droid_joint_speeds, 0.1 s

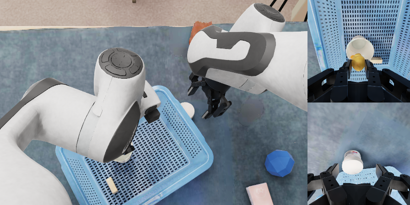R joints 2 10 15 -140 26 135 8, 393 -66 85, -29 28 -92, -82 -56 9, 72. L joints 2 -31 -33 -168 -18 129 -6, 245 139 146, -16 12 -98, -78 -62 5, 25. Camera 81 20 891, 35 5 -94, 13 -99 0

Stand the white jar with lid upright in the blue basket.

[-0.02, 0.05, 0.02, 0.00, 0.04, 0.02, -0.16, 0.15, 0.11, 0.08, -0.16, -0.03, -0.09, 0.12, 0.02, 1.00]
